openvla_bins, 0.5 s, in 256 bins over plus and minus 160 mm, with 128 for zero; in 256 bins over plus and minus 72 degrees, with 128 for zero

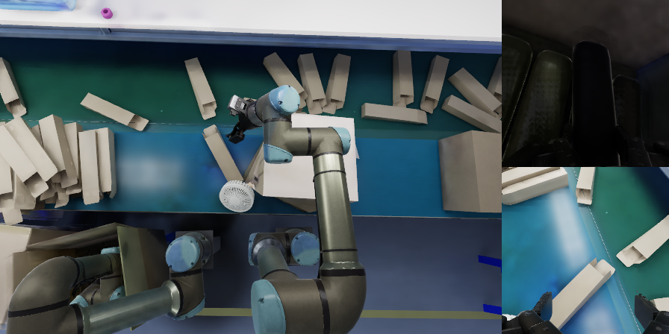R -63 -148 932, -50 6 87, 31 -92 24, 87. L -588 455 1267, 14 -21 97, 87 -44 -22, 48. Camera 1194, 3 -25 -97

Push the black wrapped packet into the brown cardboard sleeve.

128 128 128 128 128 128 254 124 134 103 128 128 128 96
